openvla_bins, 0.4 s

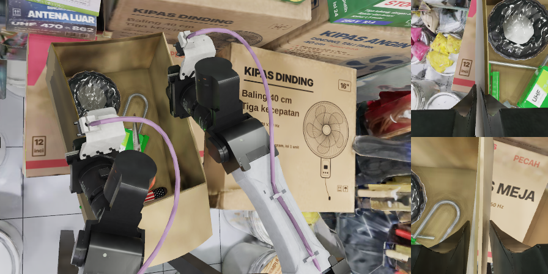R -64 -99 740, -47 -56 69, 88 -27 38, 22. L -227 22 638, -52 -66 54, 82 -21 53, 4. Camera 851, 36 -9 -93

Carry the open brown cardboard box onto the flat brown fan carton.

125 126 127 129 131 127 0 124 128 132 128 133 127 0
